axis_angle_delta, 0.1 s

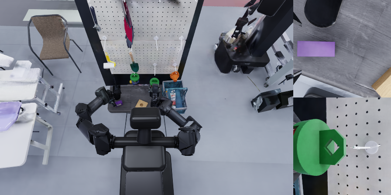R 548 -75 298, 94 -2 -33, -2 -100 -1, 62. L 489 304 76, 8 -20 -98, -92 -39 0, 70. Camera -184 -17 1480, 46 1 -89, 0 -100 0

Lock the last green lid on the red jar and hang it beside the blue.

right position: 0.3 0.0 0.4; rotation: 0.67 -0.73 -0.13 0.2; gripper: 2.2
left position: 0.0 0.1 0.0; rotation: 0.64 0.70 -0.32 0.1; gripper: 7.0
